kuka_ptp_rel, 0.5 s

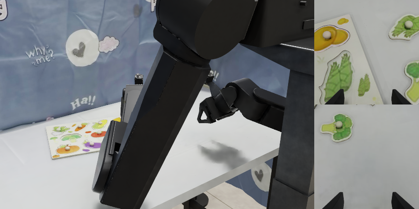R joints 11 11 41 -124 16 -38 70, 286 -105 77, 71 -1 -71, 1 -100 2, 46. L joints 18 -14 -36 97 22 0 -58, 451 28 55, 57 -42 -71, -61 -79 -1, 47. Camera -411 609 510, 74 -56 -37, -60 -80 0

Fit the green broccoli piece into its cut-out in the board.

R: PTP_REL {A1 4.10, A2 0.42, A3 -0.90, A4 -2.40, A5 0.50, A6 1.13, A7 -1.10}
R: GRIP(47.9)
L: PTP_REL {A1 -0.29, A2 2.71, A3 -2.39, A4 -1.29, A5 -1.82, A6 -3.57, A7 0.85}
L: GRIP(47.9)
